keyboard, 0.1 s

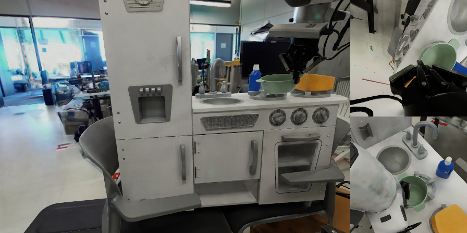R 400 55 657, 4 97 25, -56 -19 81, 5. Camera 215, -1 24 97, 100 5 0

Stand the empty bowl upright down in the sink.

> x5
